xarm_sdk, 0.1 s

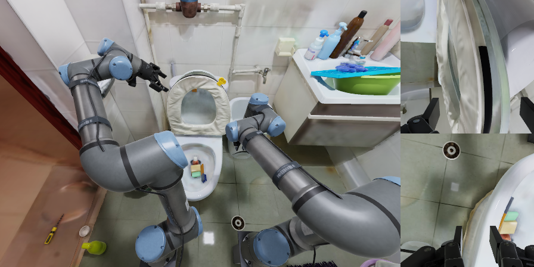R 445 -164 603, -16 9 -98, -19 97 12, 33. L 672 233 840, 29 -62 -73, 96 22 20, 88. Camera -65 45 1371, 62 1 -79, 3 -100 1
right.set_servo_cartesian([445.2, -164.3, 603.3, 173.1, -7.9, -167.8])
right.set_gripper_position(322)
left.set_servo_cartesian([672.0, 233.0, 840.1, 164.9, 41.1, 92.9])
left.set_gripper_position(849)

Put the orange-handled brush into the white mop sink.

right.set_servo_cartesian([454.7, -100.8, 572.3, 174.8, -11.5, -170.4])
right.set_gripper_position(319)
left.set_servo_cartesian([622.2, 269.7, 803.5, 166.0, 40.7, 95.0])
